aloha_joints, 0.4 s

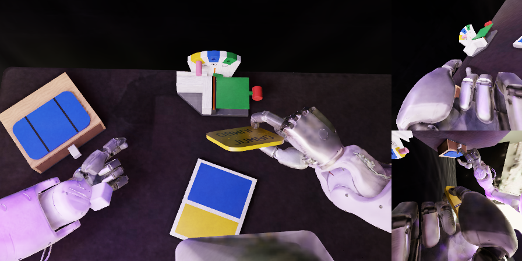R joints 101 -60 -35 110 -86 -48 4, 439 -57 272, 31 83 -47, -82 -2 -57, 4, tips -50 -89 190, -45 -97 190, -28 -77 100, -9 -79 93, 10 -87 83. L joints 104 -62 -53 104 56 -5 8, 461 225 132, 67 -74 -3, -3 1 -100, 22, tips -48 80 195, -46 109 195, -23 75 103, -3 77 97, 16 85 87. Camera 172 64 1050, 33 -1 -95, -2 -100 0
[1.813, -1.079, -0.917, 1.822, 0.973, -0.088, 0.141, 0.23, -0.048, 0.080, 0.195, -0.046, 0.109, 0.195, -0.023, 0.075, 0.103, -0.003, 0.077, 0.097, 0.016, 0.085, 0.087, 1.771, -1.051, -0.616, 1.926, -1.496, -0.834, 0.077, 0.05, -0.050, -0.089, 0.190, -0.045, -0.097, 0.190, -0.028, -0.077, 0.100, -0.009, -0.079, 0.093, 0.010, -0.087, 0.083]

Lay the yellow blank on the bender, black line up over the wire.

[1.799, -1.077, -0.903, 1.823, 0.971, -0.112, 0.157, 0.26, -0.047, 0.081, 0.195, -0.046, 0.109, 0.194, -0.023, 0.075, 0.103, -0.003, 0.077, 0.097, 0.016, 0.085, 0.087, 1.490, -0.958, -0.407, 1.955, -1.031, -0.864, -0.035, 0.00, -0.050, -0.088, 0.190, -0.045, -0.097, 0.190, -0.028, -0.077, 0.100, -0.009, -0.079, 0.093, 0.010, -0.087, 0.083]
